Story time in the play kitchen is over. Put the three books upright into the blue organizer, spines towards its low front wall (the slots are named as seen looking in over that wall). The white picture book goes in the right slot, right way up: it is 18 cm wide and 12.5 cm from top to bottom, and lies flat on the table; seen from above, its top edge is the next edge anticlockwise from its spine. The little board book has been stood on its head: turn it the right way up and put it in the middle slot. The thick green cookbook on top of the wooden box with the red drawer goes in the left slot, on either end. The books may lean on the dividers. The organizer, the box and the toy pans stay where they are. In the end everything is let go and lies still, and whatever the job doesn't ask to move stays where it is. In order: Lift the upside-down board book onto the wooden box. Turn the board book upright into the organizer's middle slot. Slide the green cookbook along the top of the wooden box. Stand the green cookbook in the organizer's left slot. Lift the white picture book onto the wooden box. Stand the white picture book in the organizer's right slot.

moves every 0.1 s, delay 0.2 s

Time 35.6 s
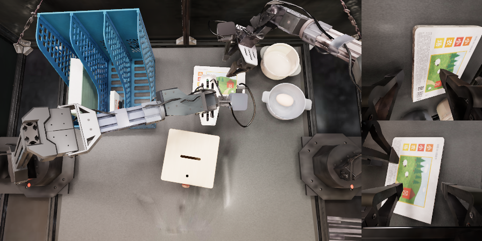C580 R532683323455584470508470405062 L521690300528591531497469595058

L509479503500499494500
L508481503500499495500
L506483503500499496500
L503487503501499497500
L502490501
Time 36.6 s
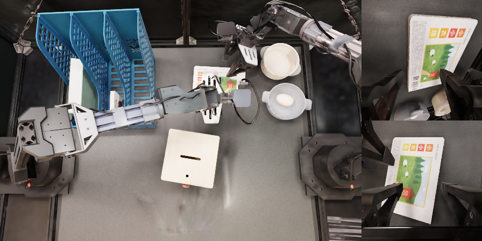C580 R532683323455584470508470405062 L523685301532589532494469595058

hold
R500505500 L500506499
R500510500 L499511499
R500517500 L498520499
R501521499 L497528499
R502522498 L497531499
R502520497 L496534497499501503500
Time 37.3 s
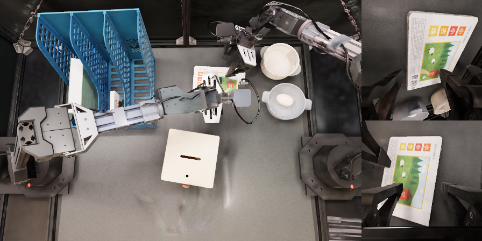C580 R531686324454584471508471405062 L524686301535588532493468594058

R502516497 L495530498498500503500
R502512497 L494527499499500504500
R502509497 L494523499499500504500
R502506497 L494521498499500504500
R503505497 L494519499499500503500
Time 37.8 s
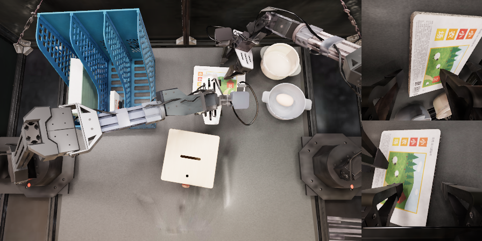C580 R531691324454584471508471405062 L525691301535588532493468595058

R502504496 L494519498499500503500
R502504496 L495517498499500503500
R502504496 L495517498498500504500
R502503497 L496513499499500503500
R501501499 L496511499
